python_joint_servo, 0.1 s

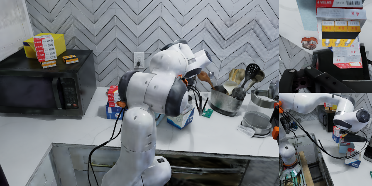R joints 20 -4 -51 -112 46 105 -106, 556 -139 238, 37 61 -70, -86 52 -1, 88. Camera -502 21 835, 86 -5 -51, -5 -100 1
arm.servo_j([0.349, -0.067, -0.892, -1.958, 0.807, 1.832, -1.846])
arm.gripper.move(0.088)

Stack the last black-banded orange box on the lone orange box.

arm.servo_j([0.343, -0.071, -0.882, -1.965, 0.803, 1.837, -1.832])
